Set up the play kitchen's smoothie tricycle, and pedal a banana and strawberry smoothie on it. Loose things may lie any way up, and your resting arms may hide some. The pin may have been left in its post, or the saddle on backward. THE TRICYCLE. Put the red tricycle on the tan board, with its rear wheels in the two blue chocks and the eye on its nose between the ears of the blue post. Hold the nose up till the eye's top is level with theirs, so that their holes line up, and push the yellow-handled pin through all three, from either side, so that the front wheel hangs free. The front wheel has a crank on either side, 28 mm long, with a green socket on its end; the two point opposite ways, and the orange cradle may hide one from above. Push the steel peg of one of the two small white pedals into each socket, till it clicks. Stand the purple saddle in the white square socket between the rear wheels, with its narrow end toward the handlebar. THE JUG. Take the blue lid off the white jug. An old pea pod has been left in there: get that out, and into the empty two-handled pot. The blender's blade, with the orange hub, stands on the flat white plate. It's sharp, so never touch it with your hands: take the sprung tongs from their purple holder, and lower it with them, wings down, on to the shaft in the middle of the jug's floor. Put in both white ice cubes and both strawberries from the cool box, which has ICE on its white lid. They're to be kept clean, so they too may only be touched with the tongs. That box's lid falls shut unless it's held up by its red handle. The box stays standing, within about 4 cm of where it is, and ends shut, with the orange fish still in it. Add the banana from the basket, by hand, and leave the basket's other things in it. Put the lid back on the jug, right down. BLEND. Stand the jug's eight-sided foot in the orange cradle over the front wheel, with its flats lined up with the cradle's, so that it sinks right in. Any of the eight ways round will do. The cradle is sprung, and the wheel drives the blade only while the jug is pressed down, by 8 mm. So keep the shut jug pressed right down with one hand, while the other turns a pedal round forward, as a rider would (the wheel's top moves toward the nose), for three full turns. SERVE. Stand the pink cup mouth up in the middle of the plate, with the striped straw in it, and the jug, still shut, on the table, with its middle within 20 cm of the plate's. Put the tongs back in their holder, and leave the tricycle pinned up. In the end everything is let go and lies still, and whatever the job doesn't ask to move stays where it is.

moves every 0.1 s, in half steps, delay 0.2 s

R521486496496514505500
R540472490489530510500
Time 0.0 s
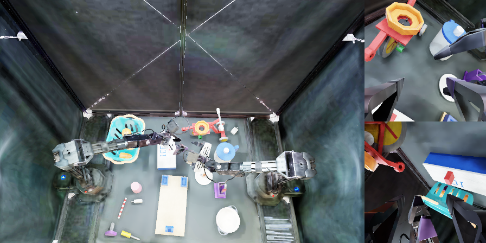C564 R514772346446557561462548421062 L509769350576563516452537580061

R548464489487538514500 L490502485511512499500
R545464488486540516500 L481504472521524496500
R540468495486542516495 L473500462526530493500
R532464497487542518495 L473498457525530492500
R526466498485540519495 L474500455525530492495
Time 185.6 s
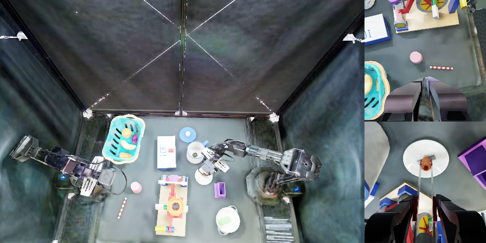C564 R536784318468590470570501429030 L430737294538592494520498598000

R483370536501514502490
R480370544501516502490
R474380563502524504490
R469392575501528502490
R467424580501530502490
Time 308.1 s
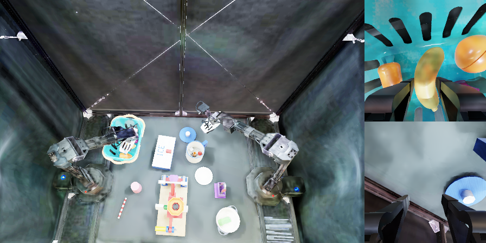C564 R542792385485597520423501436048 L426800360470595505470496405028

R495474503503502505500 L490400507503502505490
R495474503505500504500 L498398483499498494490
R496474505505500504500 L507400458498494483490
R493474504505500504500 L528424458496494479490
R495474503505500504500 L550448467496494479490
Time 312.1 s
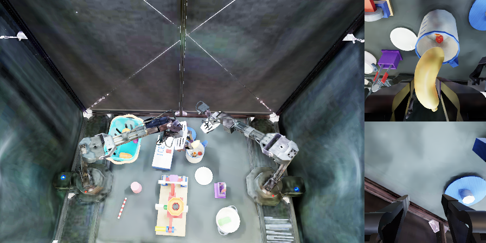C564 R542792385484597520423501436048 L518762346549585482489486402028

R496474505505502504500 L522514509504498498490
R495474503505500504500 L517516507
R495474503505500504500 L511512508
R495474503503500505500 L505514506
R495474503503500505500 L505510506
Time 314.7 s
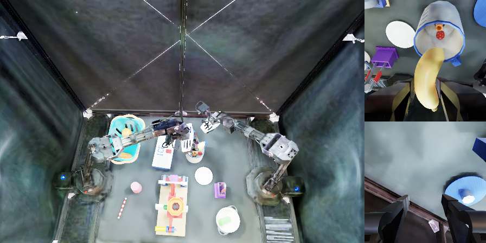C564 R542792385484597520423501436048 L525766345548586485494486401028

R496476502505502504500 L496574500
R495474503505500504500 L493572504
R496476502503500505500 L494570505
R495474503503500505500 L494554505
R495474503 L494548505
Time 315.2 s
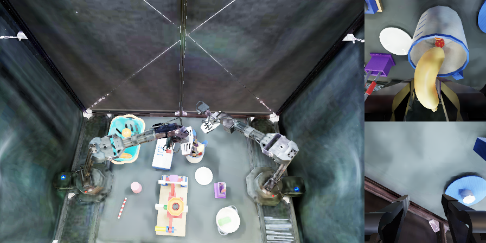C564 R542792385484597520423501436048 L525777345548586484493486401028

R497474504505502504500 L495544503
R495474503505502504500 L493544504
R497474504505500504500 L493538504
R496474505505500504500 L493534504
R496474505505502504500 L493530504
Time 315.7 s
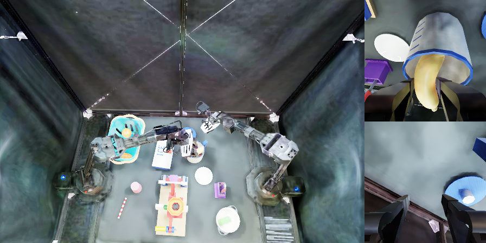C564 R542792385484597520423501436048 L525783345548586485494486401028

R495474503505502504500 L493524504
R495474503503500505500 L493518504
R495476503 L495510507
R495474503505500504500 L496502509503500501490
R496474505505502506500 L496502509
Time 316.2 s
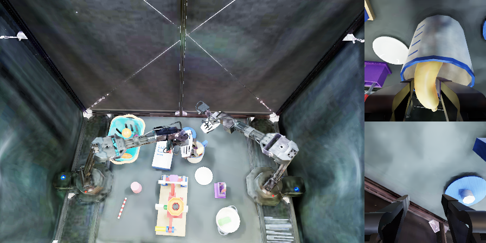C564 R542792385484597520423501436048 L525785345548586484494486401028

R495474503505502504500 L497502511
R496474505505502504500 L497502508
R495474503503500505500 L498502510
R496476502 L498502510
R495474503505502504500 L498502510
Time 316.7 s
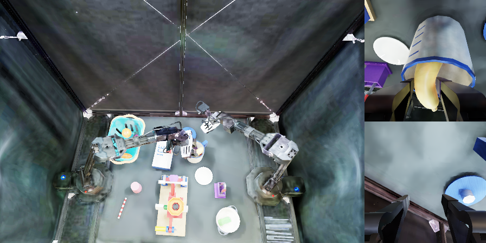C564 R542792385484597520423501436048 L525786345548586484494485401028

R497474504505502504500 L498502510
R495474503 L500500509
R495474503 L498502510
R496476500 L497504508
R495472503505500504500 L498504510
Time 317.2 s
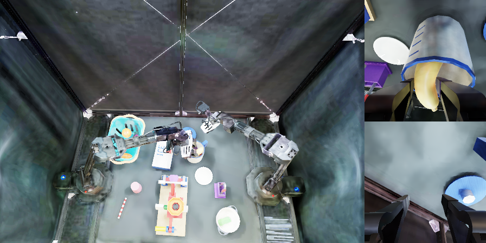C564 R542792386484597520423501436048 L525786345548586484494485401028

R495474503 L498502510
R496476500 L497504508
R496476502505500504500 L497502508
R495474503503500505500 L498502510
R495474503503502505500 L498502510504498500516
R496476502505502504500 L498504510504498500516
R495474503505500504500 L497502511504500500513
R495474503505500504500 L496504509
R495474503505500504500 L496504509
R495474503503500505500 L496504509
R495474503505500504500 L496502509
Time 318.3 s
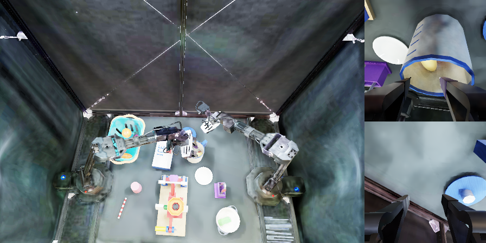C564 R542792386484597520423501436048 L525785345549586484494486401042

R495474503505500504500 L496504509
R495474503 L496504509
R496476502 L496504509
R495474503505502504500 L496504509
R495474503503502505500 L496506509
R495474503505502504500 L497504506
R495474503505500504500 L497502508
R496476502 L497504506
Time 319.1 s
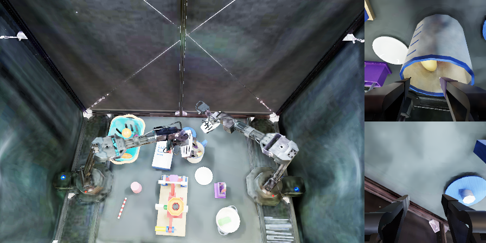C564 R542792386484597520423501436048 L525785345549586485494486401042

R496476502 L497502506
R495474503503500505500 L497502506
R495474503 L497502504
R495474503505500504500 L497502504
R495474503505500504500 L497502504
R495472503505500504500 L497502506
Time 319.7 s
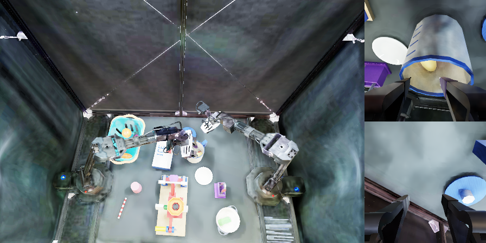C564 R542792385484597520423501436048 L525785345548586485494486401042

R495474503505502504500 L497502504
R495474503505502504500 L498500505
R495474503505500504500 L498500505
R495474503503500505500 L499504503
R495474503503500505500 L497502504
R495474503505500504500 L498502505
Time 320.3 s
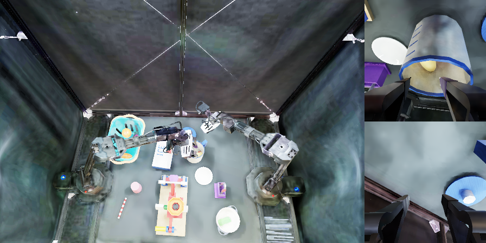C564 R542792385485597520423501436048 L525786345548586485493487401042

R495474503505500504500 L497502504
R495474503505500504500 L497502504
R493474504505500504500 L485474506
R496474505505502504500 L474448507501500497500
R493474504505500504500 L467432510
R493474504504502507500 L450436508499500498500
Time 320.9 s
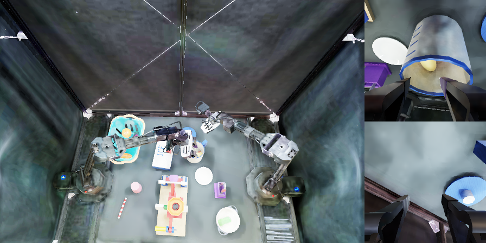C564 R542792385485597520423501436048 L524784345548586485493487401042

R495474503503502505500 L436444499
R495474503505500504500 L441458499
R474476493505500504500 L436480486496500500500
R451476485505500504500 L430494473494500501500
R433476476503500505500 L422502466492498502500
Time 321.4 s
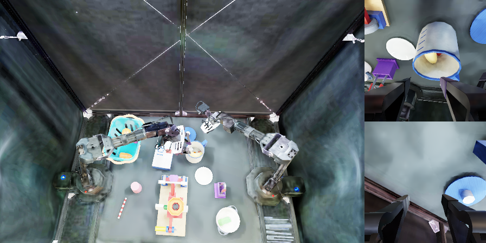C564 R542792385485597520423501436048 L514772345549586484492486401042

R426478471503498505500 L424502463492498502500
R430476473505498504500 L425504460492498502500
R431476475505498504500 L426508457492498502500
R429476476505498504500 L428510452490498503500
R428474474503500505500 L431510446491500505500
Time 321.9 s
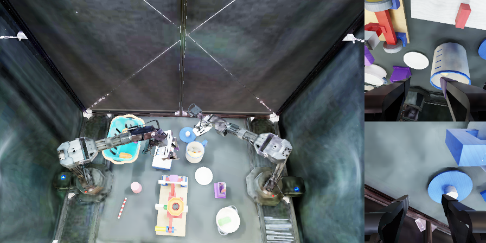C564 R531793381485597520423501436048 L498771336548585479492481402042

R430474473503500505500 L433512445489500506500
R451472483504500507500 L437514436488502504500
R472470490505498506500 L438514433488502504500
R488468499505500506500 L441514429487502505500
R489468501504500507500 L443516430486500507500
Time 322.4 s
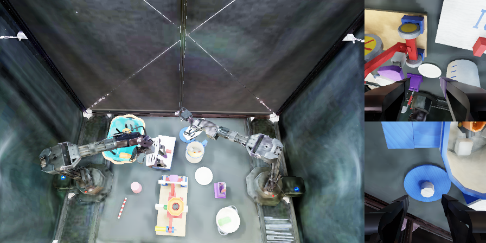C564 R519794376485597520423501436048 L483771325548584474492475404042

R489468501504500507500 L443514430486500507500
R490468503504500507500 L443518428486500507500
R490466503504500507500 L443520426486500507500
R491468500503500505500 L446520427486500507500
R489468501504500507500 L448520426486502507500
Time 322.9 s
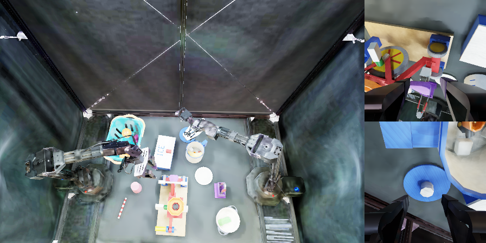C564 R519794376485597520423501436048 L471771311547582467491467406042

R489468501504500507500 L453520423485502510500
R490468503505500506500 L459520422485500510500
R490468503504500507500 L466522425487500509500
R491470500503500505500 L474522446488500508500
R490468503504500507500 L493520456490500507500
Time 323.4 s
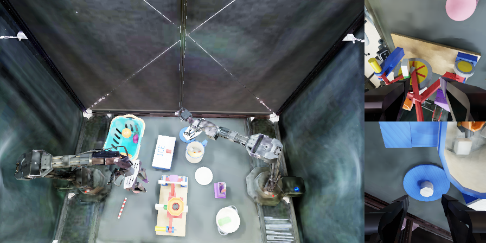C564 R519794376485597520423501436048 L461771295545579459491458410042

R491468500504500507500 L506520463491500509500
R491468500504500507500 L510520463491500509500
R492470502505500504500 L511518469493500508500
R491470500503500505500 L511516474495498507500
R493470499503500505500 L511514478495500507500
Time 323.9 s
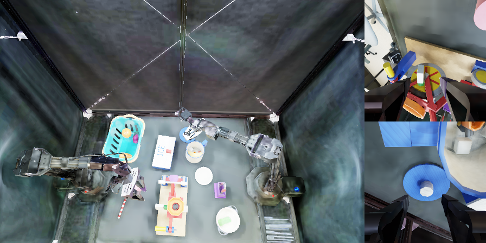C564 R519794376485597520423501436048 L460772286544577453490453412042

R492470502504500507500 L512510480496500505500
R491470500503500505500 L510512481497500506500
R491468500504500507500 L512510480496500505500
R491470500503500505500 L510512481497500506500
R491470500504500507500 L508512489497498506500
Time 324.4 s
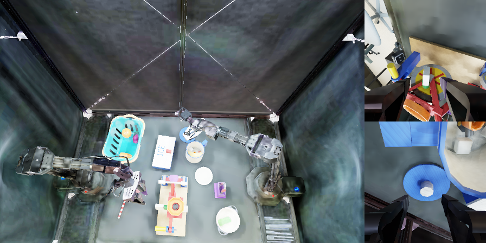C564 R519794376485597520423501436048 L462773282543576451491450414042

R491468500504500507500 L505510493
R491468500504500507500 L505510497
R493468499505500504500 L504510495
R493470499503500505500 L505510497
R493468499503500505500 L504510495
